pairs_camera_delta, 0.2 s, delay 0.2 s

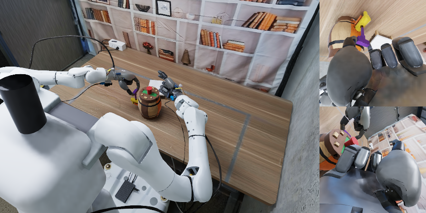R -2 -162 1074, -80 -59 13, -2 -19 -98, 47, tips -66 -135 233, -63 -194 232, -28 -136 138, -7 -141 132, 7 -152 120. L -147 -85 1208, 23 74 63, 41 -66 63, 35, tips -66 145 221, -67 192 221, -32 148 125, -15 158 120, 5 162 111. Camera 965, 0 -68 -73

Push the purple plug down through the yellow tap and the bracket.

R: position x=+0 y=+0 z=+0 rotation rx=+0.0 ry=+0.0 rz=+0.1 grip=+3 thumb thumb_x=+0 thumb_y=-1 thumb_z=+0 index index_x=+0 index_y=+0 index_z=+0 middle middle_x=+0 middle_y=+0 middle_z=+0 | L: position x=+0 y=+5 z=+4 rotation rx=+0.0 ry=+0.1 rz=+0.1 grip=-35 thumb thumb_x=+0 thumb_y=+0 thumb_z=+0 index index_x=+0 index_y=+0 index_z=+0 middle middle_x=+0 middle_y=+0 middle_z=+0 little little_x=+0 little_y=+0 little_z=+0
